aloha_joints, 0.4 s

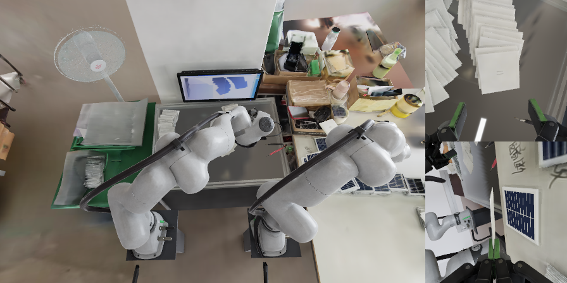R joints -51 31 -15 -107 28 76 -70, 264 -601 139, 1 89 -46, -10 -46 -88, 2. L joints -64 39 13 -95 20 145 -94, 486 -258 93, 40 1 -91, 39 -91 16, 91. Camera -166 -30 1246, 46 0 -89, -2 -100 -1
[-1.120, 0.682, 0.231, -1.666, 0.353, 2.539, -1.633, 1.00, -0.883, 0.543, -0.266, -1.872, 0.491, 1.329, -1.219, 0.02]

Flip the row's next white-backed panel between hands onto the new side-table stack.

[-1.145, 0.814, 0.262, -1.526, 0.362, 2.459, -1.688, 1.00, -0.892, 0.598, -0.244, -1.868, 0.481, 1.388, -1.343, 0.00]
